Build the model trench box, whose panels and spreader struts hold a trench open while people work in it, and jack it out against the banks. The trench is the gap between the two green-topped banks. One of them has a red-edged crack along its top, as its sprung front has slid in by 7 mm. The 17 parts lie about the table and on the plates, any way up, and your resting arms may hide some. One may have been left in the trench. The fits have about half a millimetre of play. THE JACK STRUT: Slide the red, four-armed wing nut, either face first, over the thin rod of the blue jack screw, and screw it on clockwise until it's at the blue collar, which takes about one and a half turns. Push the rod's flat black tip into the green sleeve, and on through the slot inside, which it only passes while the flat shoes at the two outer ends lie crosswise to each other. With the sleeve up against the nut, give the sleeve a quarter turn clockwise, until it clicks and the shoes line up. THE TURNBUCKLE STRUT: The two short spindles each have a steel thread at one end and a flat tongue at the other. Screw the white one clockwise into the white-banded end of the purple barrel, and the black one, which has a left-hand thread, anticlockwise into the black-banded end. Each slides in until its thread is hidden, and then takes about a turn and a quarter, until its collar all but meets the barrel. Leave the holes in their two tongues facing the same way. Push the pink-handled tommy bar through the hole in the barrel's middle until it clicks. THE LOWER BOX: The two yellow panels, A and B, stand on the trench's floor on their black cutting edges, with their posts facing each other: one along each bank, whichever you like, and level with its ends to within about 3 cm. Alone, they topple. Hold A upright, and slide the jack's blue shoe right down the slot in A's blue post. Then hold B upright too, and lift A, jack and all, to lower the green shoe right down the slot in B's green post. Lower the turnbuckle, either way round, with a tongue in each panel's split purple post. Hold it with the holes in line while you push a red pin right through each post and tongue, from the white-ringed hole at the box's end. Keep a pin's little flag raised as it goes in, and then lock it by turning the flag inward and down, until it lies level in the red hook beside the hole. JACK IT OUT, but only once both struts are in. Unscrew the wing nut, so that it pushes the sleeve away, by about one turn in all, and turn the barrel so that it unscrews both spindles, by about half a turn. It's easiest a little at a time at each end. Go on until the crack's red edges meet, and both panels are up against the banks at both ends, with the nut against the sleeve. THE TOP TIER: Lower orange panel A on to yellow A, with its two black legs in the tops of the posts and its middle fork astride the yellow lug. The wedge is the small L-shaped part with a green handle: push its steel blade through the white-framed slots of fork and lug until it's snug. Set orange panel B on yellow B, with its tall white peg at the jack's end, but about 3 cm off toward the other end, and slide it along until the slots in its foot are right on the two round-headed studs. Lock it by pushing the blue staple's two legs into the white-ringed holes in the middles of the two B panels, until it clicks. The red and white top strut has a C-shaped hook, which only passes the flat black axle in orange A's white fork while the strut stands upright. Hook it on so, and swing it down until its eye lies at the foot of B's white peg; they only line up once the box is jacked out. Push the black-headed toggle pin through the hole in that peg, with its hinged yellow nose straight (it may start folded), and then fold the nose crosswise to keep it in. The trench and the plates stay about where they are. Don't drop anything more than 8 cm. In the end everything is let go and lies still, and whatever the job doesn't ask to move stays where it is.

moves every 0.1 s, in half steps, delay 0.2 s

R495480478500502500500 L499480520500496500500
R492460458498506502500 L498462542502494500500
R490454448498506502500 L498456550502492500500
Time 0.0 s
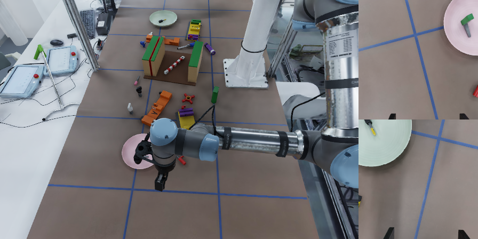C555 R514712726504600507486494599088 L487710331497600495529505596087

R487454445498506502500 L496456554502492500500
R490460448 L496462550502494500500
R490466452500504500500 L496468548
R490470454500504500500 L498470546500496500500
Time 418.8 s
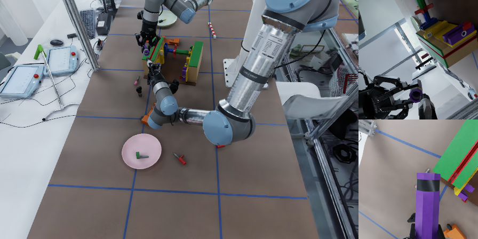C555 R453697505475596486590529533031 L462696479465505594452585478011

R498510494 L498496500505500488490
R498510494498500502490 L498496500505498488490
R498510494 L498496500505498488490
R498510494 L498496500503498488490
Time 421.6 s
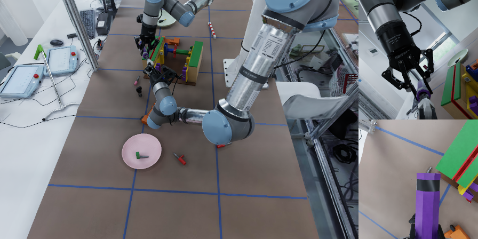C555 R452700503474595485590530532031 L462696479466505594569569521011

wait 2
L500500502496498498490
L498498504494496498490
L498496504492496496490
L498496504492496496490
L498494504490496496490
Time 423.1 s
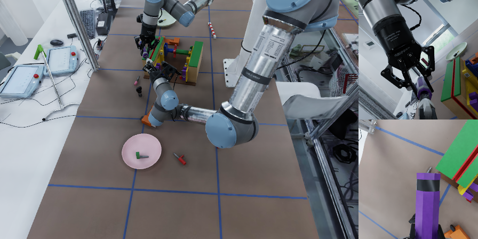C555 R452700503474595485590530532031 L461695480463512592569570519011

L498502510
L498502510
L498504510
L498504510
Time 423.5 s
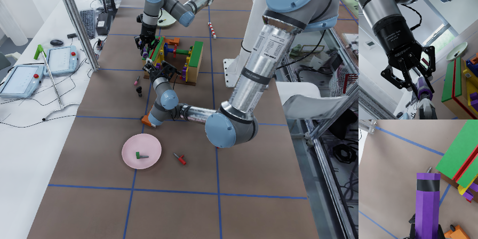C555 R452700503474595485590530532031 L461694481463512592569570519011

L498504510
L498504510
L498504510
L498504510
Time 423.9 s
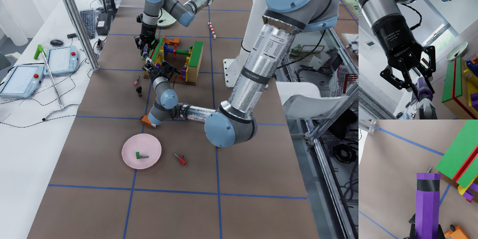C555 R452700503474595485590530532031 L460695482463512592569570519011

L498504510
L498502510
L498502508
L498502508
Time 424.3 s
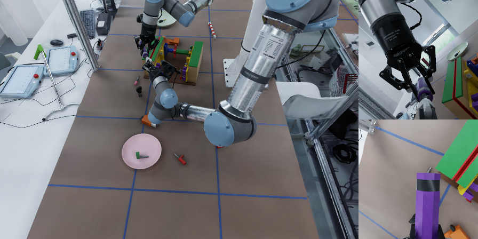C555 R452700503474595485590530532031 L460695483463512592569570519011

L498504510
L498504510
L498504510
L498504510
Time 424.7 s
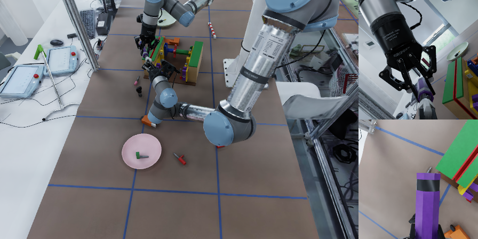C555 R452700503474595485590530532031 L460695484463512592569570519011

L498502510
L499502512
L499502512
L500500500
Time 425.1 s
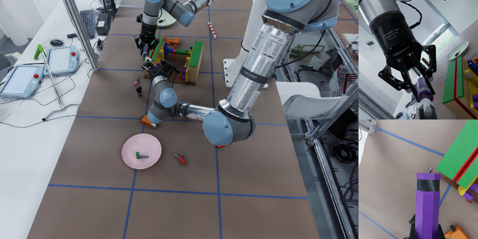C555 R452700503474595485590530532031 L459695484462512592569570519011

L500500500
R504500498
R504500498
L500500498
L500502498502500502490
L500504496
L498504500
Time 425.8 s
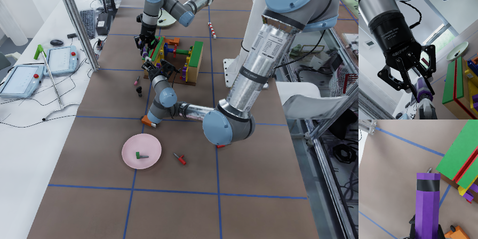C555 R452700503474595485590530532031 L459695485463512592569570519011

L498504502
L496504506
L498504506
L498504508
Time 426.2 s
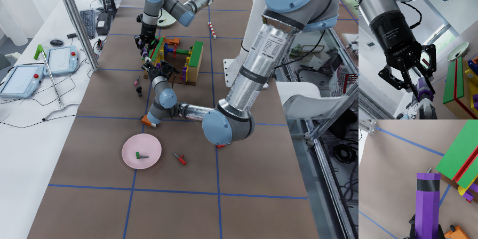C555 R452700503474595485590530532031 L459695484463511592569570520011

L496504510
L496502510
L496502510
R502498496 L500500500
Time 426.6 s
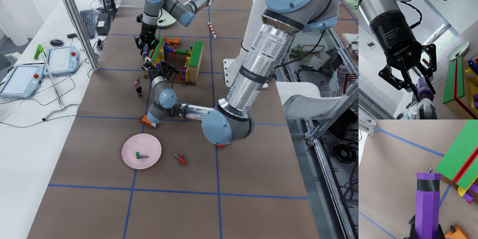C555 R452700504474595485590530532031 L459696485463511592569570520011

R502498494
R502498494
R502498494
R502498494 L504500498
R502498494 L504500496
R502498496 L506500496
R500498496 L506500496
L506500498
L504502498
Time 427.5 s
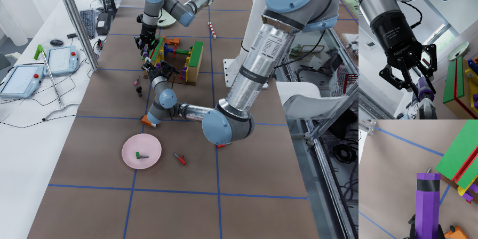C555 R452700503474595485590530532031 L459696484463511592568570520011

hold
hold
hold
hold
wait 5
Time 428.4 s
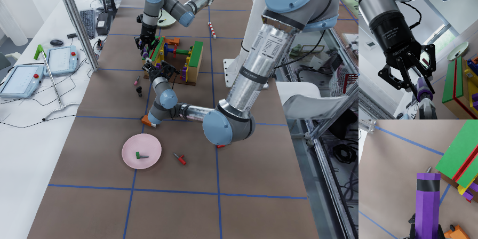C555 R452700503474595485590530532031 L460696484462511592569570520011

L500498500496502510490
L498498502493502518490
L498498502489504527490
L496500504487504533490
L496500506486504537490
L496500506486504539490
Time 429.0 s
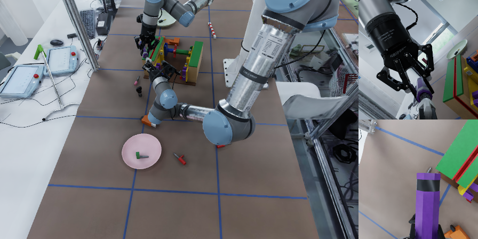C555 R452700503474595485590530532031 L460696484463511592564575518011

L498498506486504539490
L498498506486504539490
L496498506484504539490
L496498506484504539490
